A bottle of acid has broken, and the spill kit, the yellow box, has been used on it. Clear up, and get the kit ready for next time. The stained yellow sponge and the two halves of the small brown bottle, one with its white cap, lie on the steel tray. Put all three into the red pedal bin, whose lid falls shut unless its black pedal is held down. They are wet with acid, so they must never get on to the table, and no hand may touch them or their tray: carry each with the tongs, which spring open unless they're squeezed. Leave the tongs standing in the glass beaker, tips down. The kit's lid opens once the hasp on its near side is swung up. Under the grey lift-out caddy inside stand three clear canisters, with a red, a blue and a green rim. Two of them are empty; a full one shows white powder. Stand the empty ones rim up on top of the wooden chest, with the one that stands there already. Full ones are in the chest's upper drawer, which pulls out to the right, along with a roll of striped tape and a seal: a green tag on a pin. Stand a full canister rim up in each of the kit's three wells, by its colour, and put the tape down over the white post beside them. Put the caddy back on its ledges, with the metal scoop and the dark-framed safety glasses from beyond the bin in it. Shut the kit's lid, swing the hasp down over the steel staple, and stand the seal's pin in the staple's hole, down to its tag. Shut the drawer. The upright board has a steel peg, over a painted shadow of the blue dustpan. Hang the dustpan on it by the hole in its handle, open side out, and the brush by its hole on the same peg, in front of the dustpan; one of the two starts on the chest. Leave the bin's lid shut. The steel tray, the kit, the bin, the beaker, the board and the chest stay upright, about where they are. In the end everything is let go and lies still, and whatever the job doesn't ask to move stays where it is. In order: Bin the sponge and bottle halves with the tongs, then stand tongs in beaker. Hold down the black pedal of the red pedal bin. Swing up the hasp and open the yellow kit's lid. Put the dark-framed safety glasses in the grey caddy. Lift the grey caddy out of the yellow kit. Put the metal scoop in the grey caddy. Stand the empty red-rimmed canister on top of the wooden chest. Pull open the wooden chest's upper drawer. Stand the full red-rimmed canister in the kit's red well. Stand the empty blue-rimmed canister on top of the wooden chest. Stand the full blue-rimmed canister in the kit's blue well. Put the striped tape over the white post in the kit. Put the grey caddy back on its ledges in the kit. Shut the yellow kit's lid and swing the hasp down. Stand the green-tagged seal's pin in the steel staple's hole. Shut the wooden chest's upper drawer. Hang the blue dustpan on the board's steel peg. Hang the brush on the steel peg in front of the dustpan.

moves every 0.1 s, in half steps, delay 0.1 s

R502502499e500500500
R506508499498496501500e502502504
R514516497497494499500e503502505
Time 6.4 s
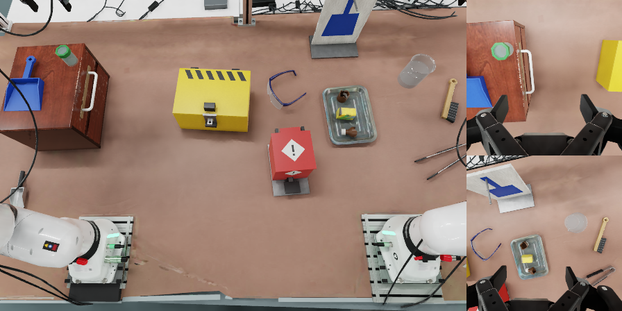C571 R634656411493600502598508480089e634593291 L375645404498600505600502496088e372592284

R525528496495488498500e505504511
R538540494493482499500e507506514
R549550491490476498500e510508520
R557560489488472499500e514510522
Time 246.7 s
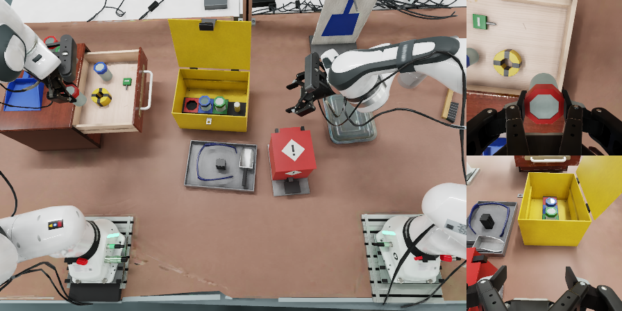C571 R535720376430571505508501600089e647605311 L373683365498600502512502401046e379590246

L585510531496508493490
L589512534496510493490
L592514536495510491490
L602516538495512491490
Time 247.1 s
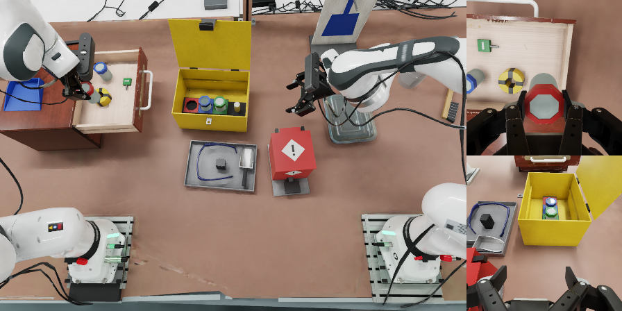C571 R535720376430571505508501600089e647605311 L383683366497600502507502400046e379590247

L588516536495508494490
L590520537495508494490
L593524538495508494490
L603526540496510493490
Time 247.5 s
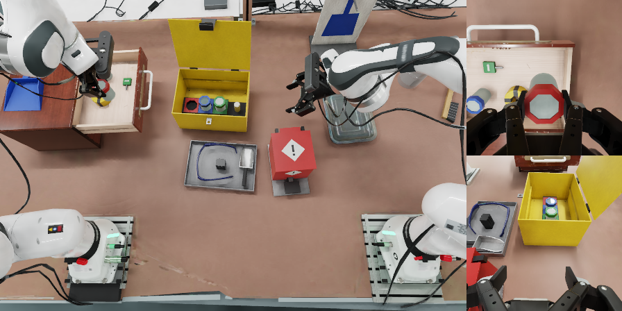C571 R535720376430571505508501600089e647605311 L396683368497600502501502400046e379589252

L586526537496508493490
L590532540496506493490
L591538543496506493490
L599542546499506494490
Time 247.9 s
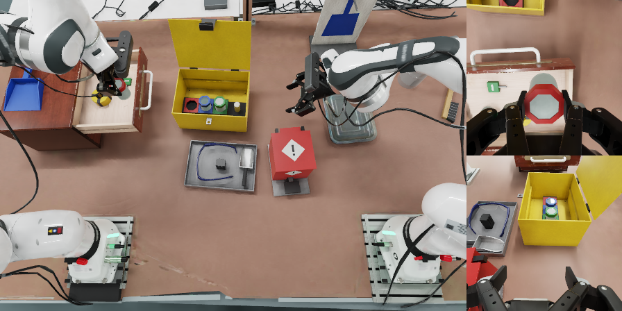C571 R535720376430571505508501600089e647605311 L407685370498600501497501400046e379589256

L584540543499506494490
L584546543497506495490
L584550543
L592554545
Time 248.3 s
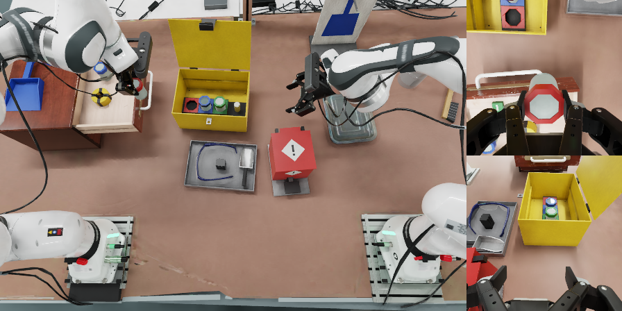C571 R535720376430571505508501600089e647605311 L419689372499600500494500400046e380589264

L580550543500504496490
L584554543
L584558543
L593562543
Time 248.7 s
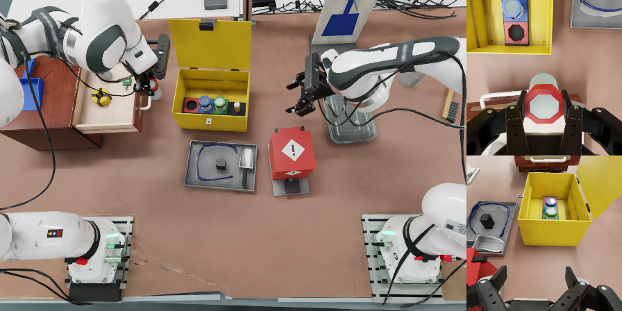C571 R535720376430571505508501600089e647605311 L430694375499600501493501400046e381590272

L581554540498502496490
L574568539
L565582544
L563596544
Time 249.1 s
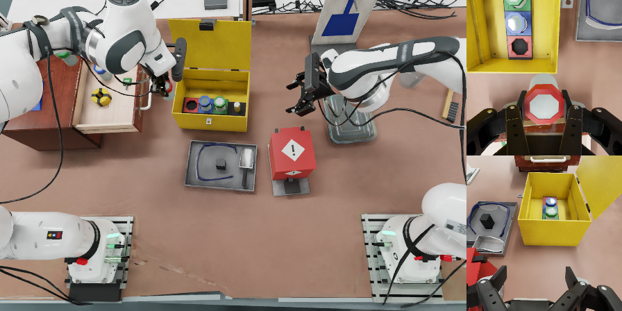C571 R535720376430571505508501600089e647605311 L438701377498600501492501400046e382592281

L553580538499502494490
L544588538499502494490
L533592539499502494490
L526596538
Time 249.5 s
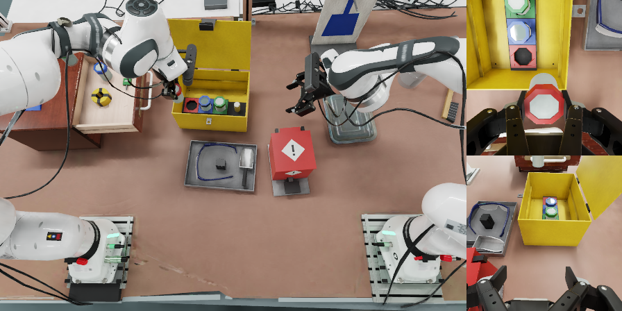C571 R535720376430571505508501600089e647605311 L442712380498600501491501400046e382595290

L526604543
L525610550
L525588546
L527586549
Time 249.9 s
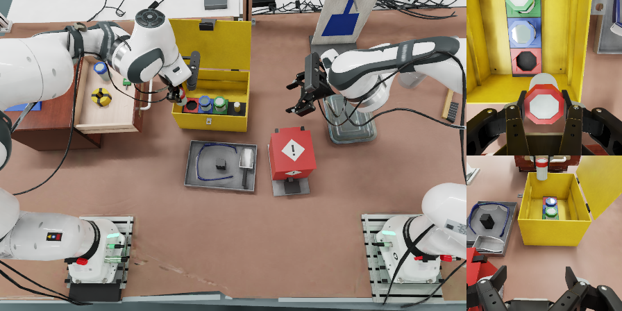C571 R535720376430571505508501600089e647605311 L443724384498600500491500400046e383599299

L528580551
L525566546
L525566541e520544557
L525564537e520542553
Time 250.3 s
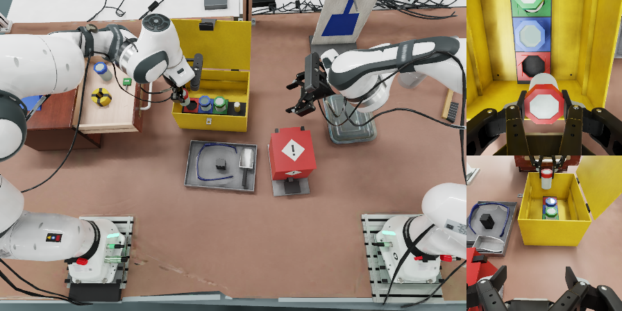C571 R535720376430571505508501600089e647605311 L444731389499600500491500400046e384604306

L522556531
L522554525
L520552521
L517550520
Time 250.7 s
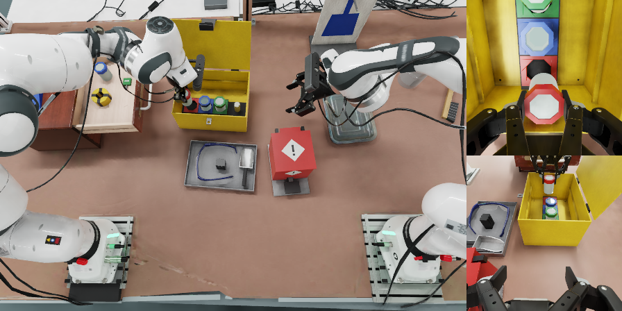C571 R535720376430571505508501600089e647605311 L444736391499600500491500400046e385606309

L516548519
L517548516
L516544514
L518544513
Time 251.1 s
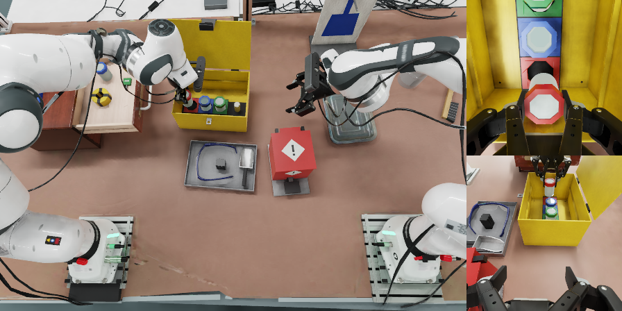C571 R535720376430571505508501600089e647605311 L444739391499600500490500400046e386608311

L518544513
L518538513
L515534512
L515530512
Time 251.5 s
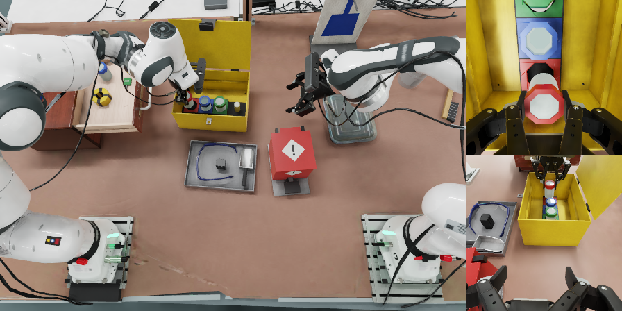C571 R535720376430571505508501600089e647605311 L445741391499600500490500400046e386609312

L515528512
L515528512
L515528512
L514526511
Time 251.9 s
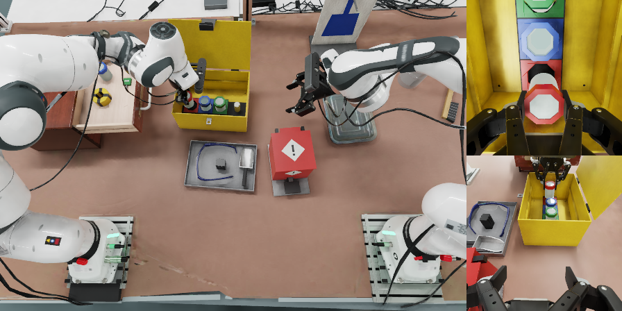C571 R535720376430571505508501600089e647605311 L445742392500600500491500400046e386610313

L511520508
L505512506
hold
L498494501
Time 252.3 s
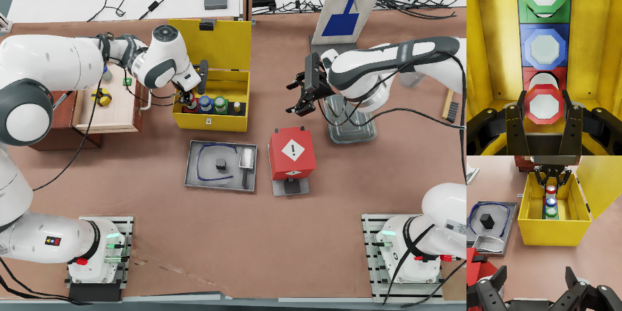C571 R535720376430571505508501600089e647605311 L447745393501600500491500400046e387612315

L497492499
L498492496
L497494495
L496494493
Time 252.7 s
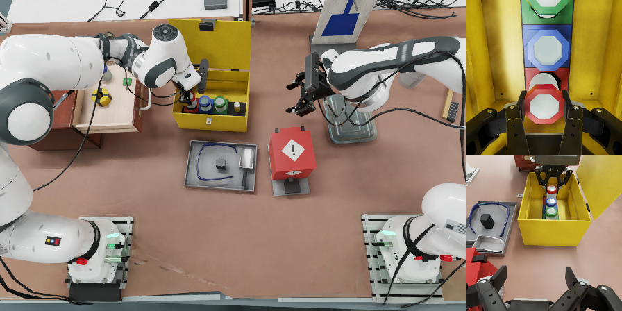C571 R535720376430571505508501600089e647605311 L447745394501600500491500400046e387612315

L496494496
L496494496
L496494496
L495494494
L495496494
L495498494
L494500492
L494500492
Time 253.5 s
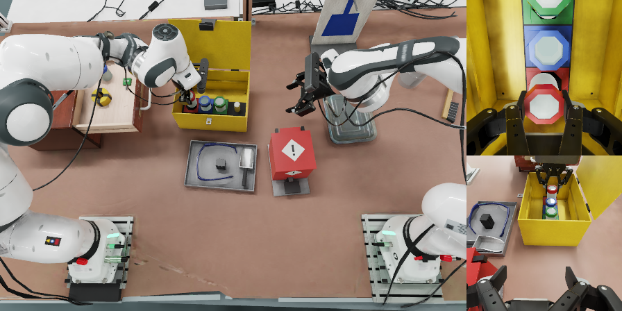C571 R535720376430571505508501600089e647605311 L447744394501600501491501400046e387612315

L495500494
L496500497
hold
hold
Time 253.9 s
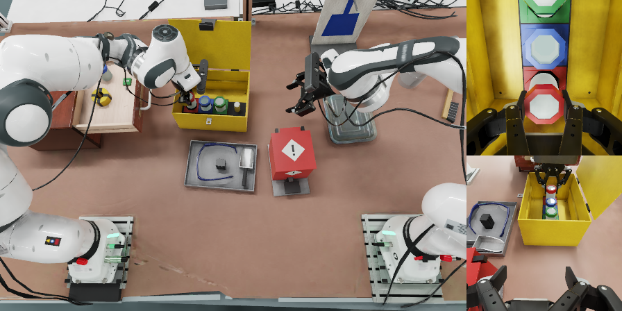C571 R535720376430571505508501600089e647605311 L447744393501600500491500400046e387611315

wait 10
L502502499
L501504497
L503504496
L503506496
L503506496
L503506496
L503506496
L503506496
L503506496
L504504498
L504504500
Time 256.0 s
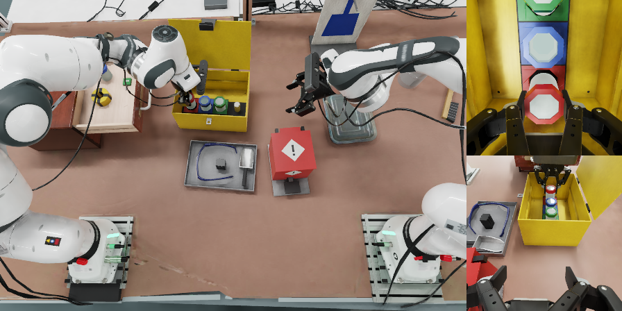C571 R535720376430571505508501600089e647605311 L446745392500600500491500400046e387611315

L505502502
L505502502
L505502502
L504502503
L504502503
L504502503
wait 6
L500506500
L500510500
L500514500
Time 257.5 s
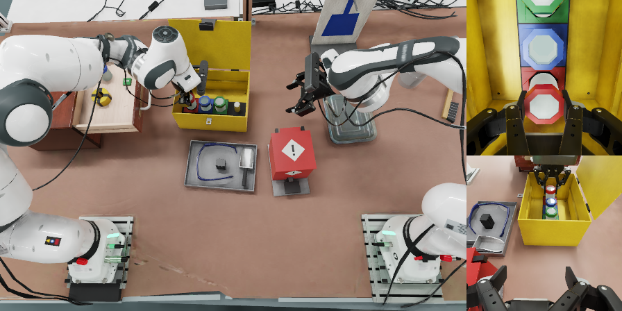C571 R535720376430571505508501600089e647605311 L447745392501600500491500400046e387611315

L498514501
L499516503
L499514503
L499516503
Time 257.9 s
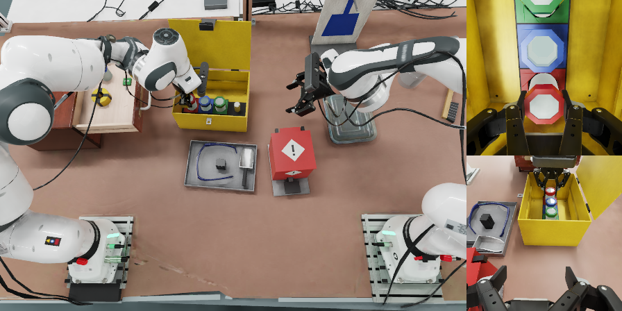C571 R535720376430571505508501600089e647605311 L447747392501600500491500400046e387612316

L499516503
L499516503
L499516503
L499510503
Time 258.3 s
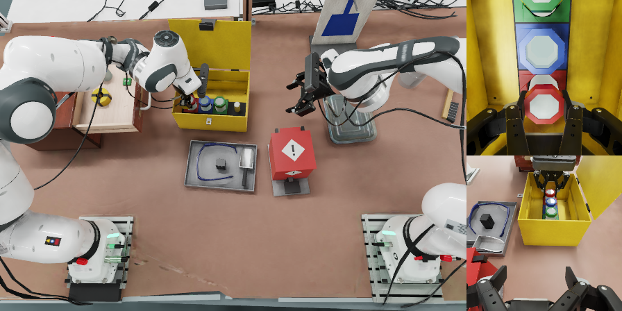C571 R535720376430571505508501600089e647605311 L447749392501600500491500400046e387613317

L499506503
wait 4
L500500500
hold
hold
hold
L500500500500500500518
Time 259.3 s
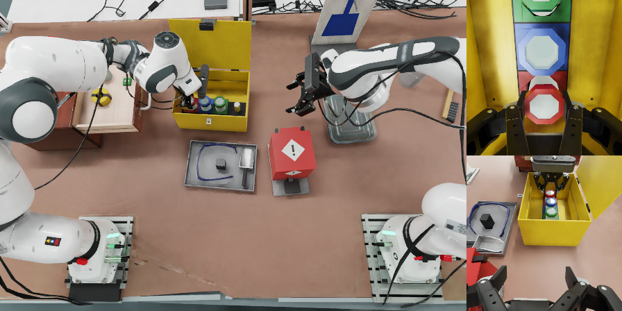C571 R535720376430571505508501600089e647605311 L447750392501600500491500400046e387614317

L500500500500500500518
L500500500500500500518
L500500500500500500512
hold
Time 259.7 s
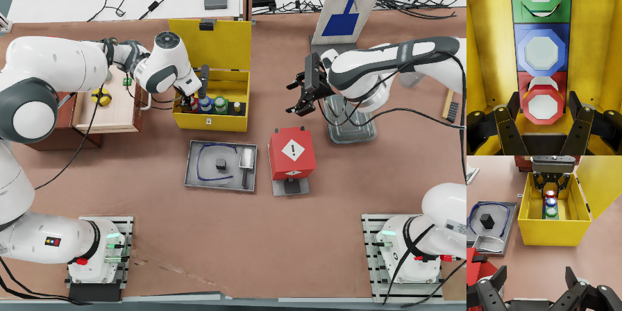C571 R535720376430571505508501600089e647605311 L447750392501600500490500400064e387614317

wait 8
L500472500
L500446500
L509426500
L515412495
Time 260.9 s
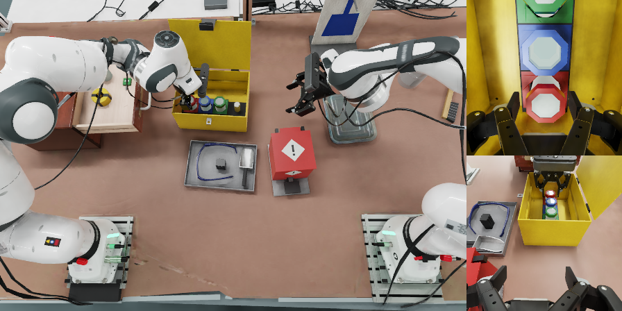C571 R535720376430571505508501600089e647605311 L447747393502600502492502400064e387613316

L538430492496502502510
L561452492495502503510
L570482492495502503509
L575504493495500503500
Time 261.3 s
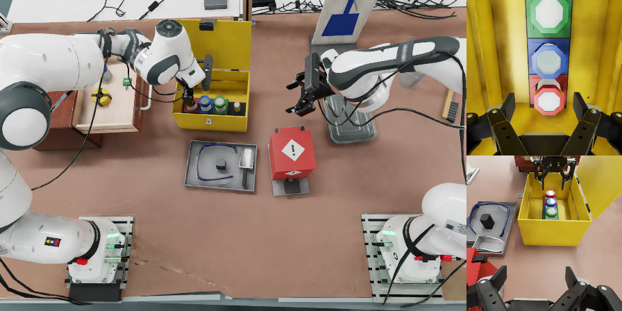C571 R535720376430571505508501600089e647605311 L454737393502600502491503400074e389611313

L558532495495498503500
L538548501495498503500
L517548507
L505544511
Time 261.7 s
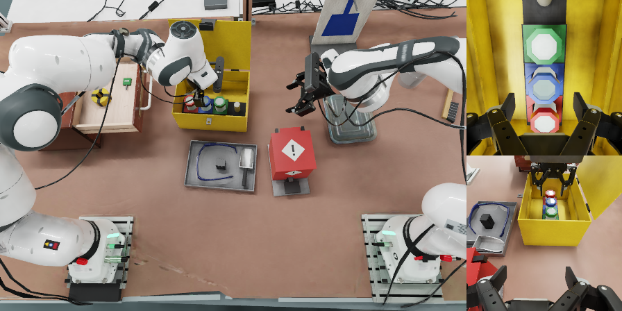C571 R535720376430571505508501600089e647605311 L462741391502600500491501400074e392613315

L500536513
L502530513
L502528513
L503526510
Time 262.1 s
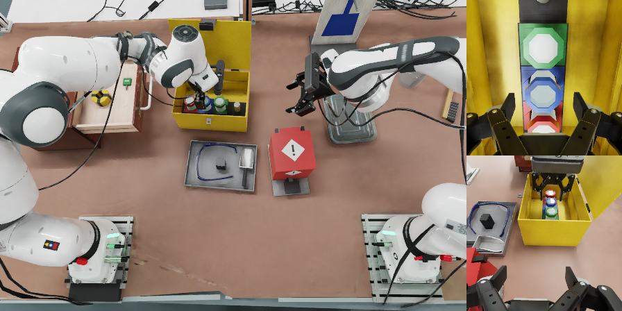C571 R535720376430571505508501600089e647605311 L461745391502600499492499400074e393615317

L503524510
L502524508
L501524506
L501520506
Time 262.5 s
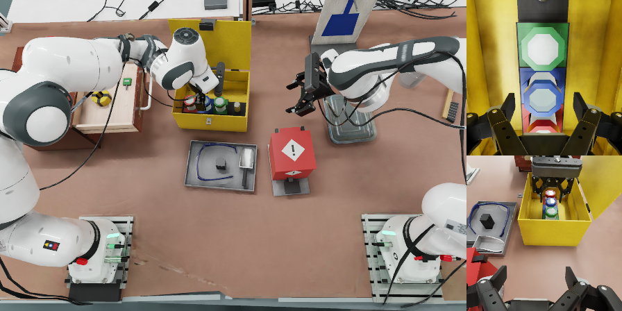C571 R535720376430571505508501600089e647605311 L461747391502600499492499400074e393616318

L501516506
L501512506
L500510509
L501508506
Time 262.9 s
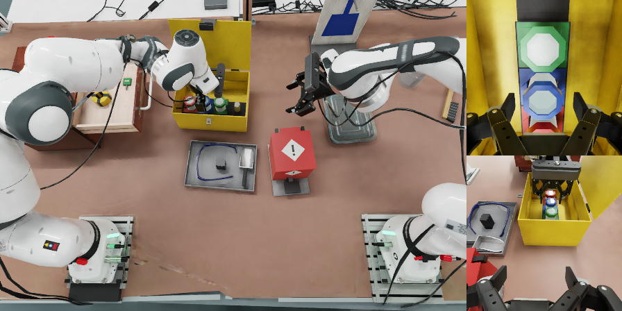C571 R535720376430571505508501600089e647605311 L461749391501600500492500400074e393617318

L503506505
L503502505
L503500505
L502498504500500500460
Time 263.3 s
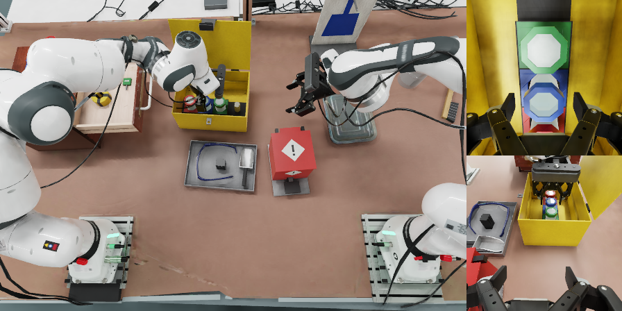C571 R535720376430571505508501600089e647605311 L461750391500600500491500400074e394618319

L498498501500500500460
L499500498500500500460
L499500498500500500460
L497500499500500500460
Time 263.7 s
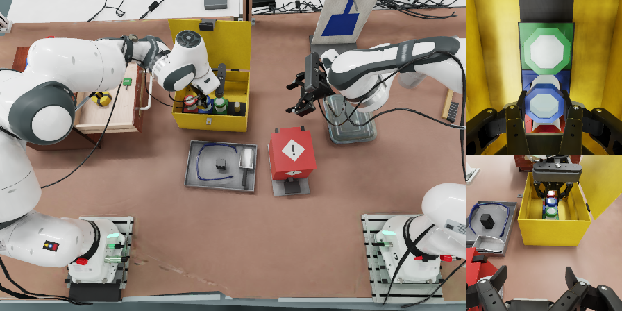C571 R535720376430571505508501600089e647605311 L461749392501600500491500400046e394618319

L497500499500500500460
L497500499500500500460
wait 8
L499484498
L499470498
L498454496
L497438495
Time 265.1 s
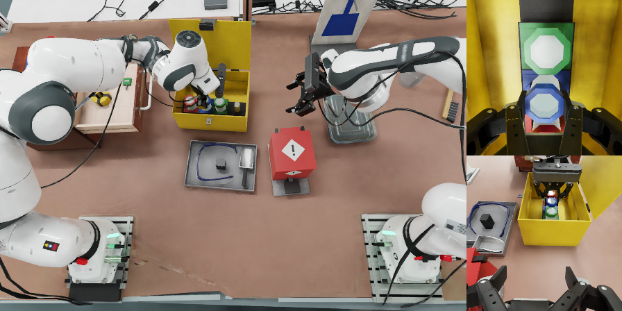C571 R535720376430571505508501600089e647605311 L461749392501600501491501400046e394618319

L497412481
L495392469
L493362450
L487344430
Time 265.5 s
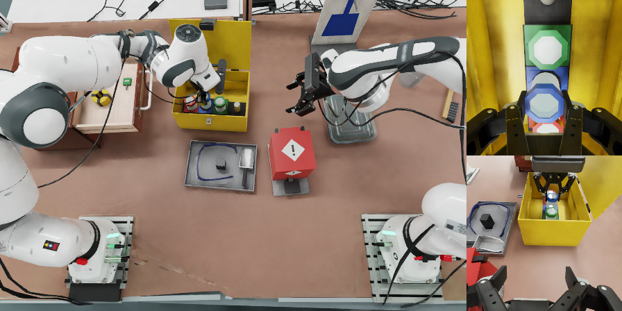C571 R535720376430571505508501600089e647605311 L462739392500600502492502400046e392613314

L484332423
L481374436
L480376443496504500490
L466388455493498499490
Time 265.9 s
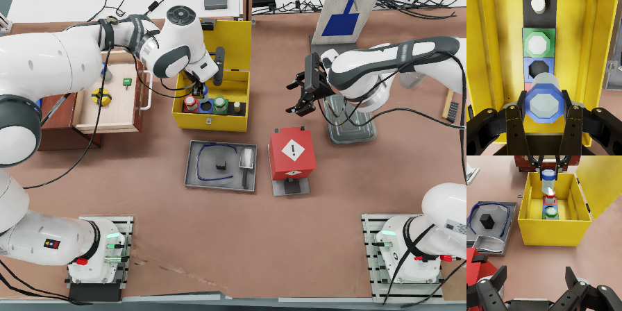C571 R535720376430571505508501600089e647605311 L462718386500600503493503400046e389603303

L452388464492492497490
L430406477495484498490
L414426485495478498490
L406446487495476498490
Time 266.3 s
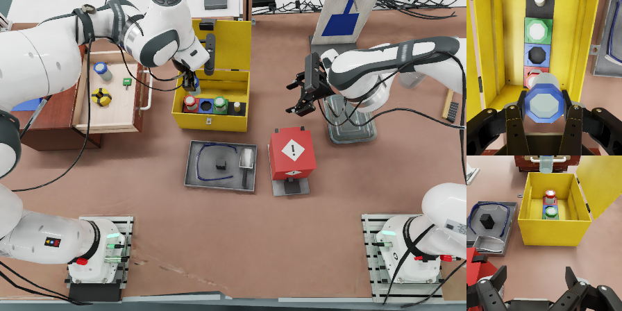C571 R535720376430571505508501600089e647605311 L454705386499600503501503400046e386598296

L430466482494482496490
L433472482496480496490
L430470482496478496490
L419466487496472497490
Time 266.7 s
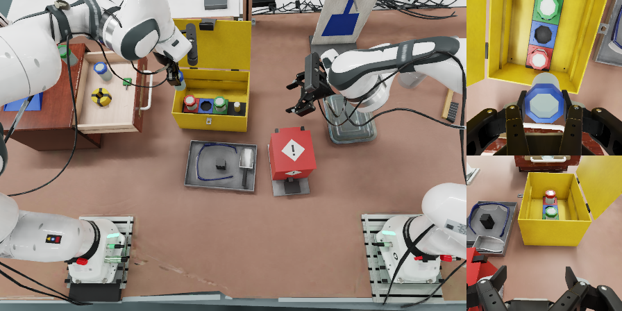C571 R535720376430571505508501600089e647605311 L442702389500600502512502401046e383596292

L434466484496476497490
L432464485496476497490
L429464484496474497490
L419462487496470497490
